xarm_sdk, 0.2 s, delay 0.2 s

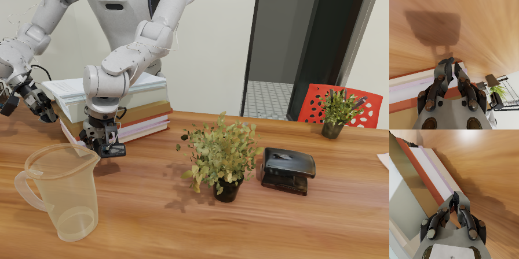R 409 -132 62, 17 66 -73, -4 -73 -68, 0. L 521 73 39, -4 -32 -95, 67 -71 22, 0. Camera 1110 466 498, -86 -12 -50, -16 99 4
right.set_servo_cartesian([408.6, -132.4, 62.2, -137.1, -5.7, -8.6])
right.set_gripper_position(0)
left.set_servo_cartesian([521.5, 72.9, 39.4, 167.2, 14.1, 39.9])
left.set_gripper_position(0)

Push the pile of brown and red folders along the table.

right.set_servo_cartesian([410.0, -132.2, 63.0, -136.7, -5.7, -8.1])
left.set_servo_cartesian([522.5, 74.1, 39.9, 167.2, 14.1, 40.9])
